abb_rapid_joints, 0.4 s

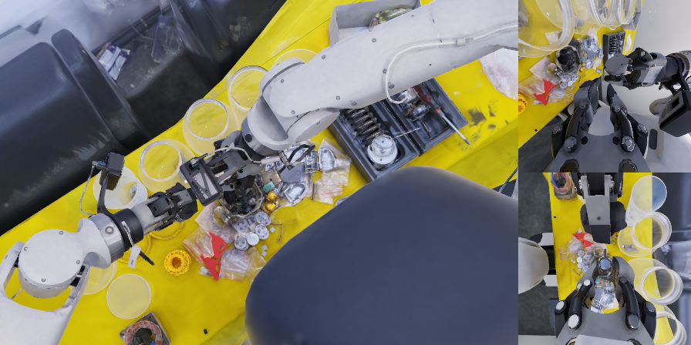R joints -144 62 137 -112 5 -16 17, 342 33 202, 0 64 -77, 100 -1 0, 22. L joints 2 -24 9 -113 -57 7 -40, 341 82 223, 1 -84 -54, 0 -54 84, 10. Camera 198 37 979, 15 -10 -98, -55 -84 0
T_ROB_R: MoveAbsJ [-143.6,62.4,137.0,-111.6,4.6,-15.6,16.6], vmax, fine, tool0;
T_ROB_R: g_MoveTo 22.4;
T_ROB_L: MoveAbsJ [2.2,-23.6,9.0,-112.9,-57.2,6.8,-39.7], vmax, fine, tool0;
T_ROB_L: g_MoveTo 9.9;

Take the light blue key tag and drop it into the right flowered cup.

T_ROB_R: g_MoveTo 0.0;
T_ROB_L: MoveAbsJ [3.2,-25.6,9.5,-112.9,-56.8,6.9,-37.4], vmax, fine, tool0;
T_ROB_L: g_MoveTo 10.0;
